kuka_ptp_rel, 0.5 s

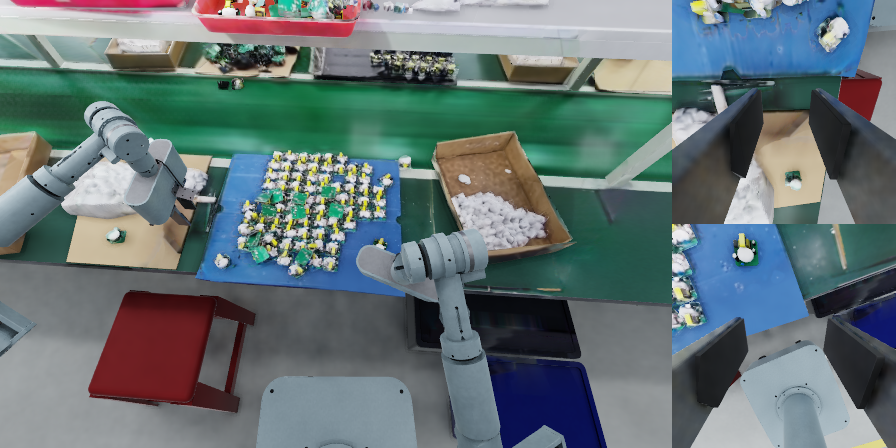R joints 127 -109 -108 -102 -24 108 35, 442 -127 144, 24 -10 -96, -41 -91 -1, 62. L joints -145 -66 136 -94 -38 99 52, 609 366 144, 1 0 -100, -99 10 -1, 37. Base. Head 0 62. Camera 220 -1 815, 47 0 -88, 0 -100 0

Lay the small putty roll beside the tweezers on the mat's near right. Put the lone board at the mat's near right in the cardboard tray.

R: GRIP(60.8)
L: GRIP(36.0)
SET_base({forward 24.4, left -0.9, turn_left 0.19})
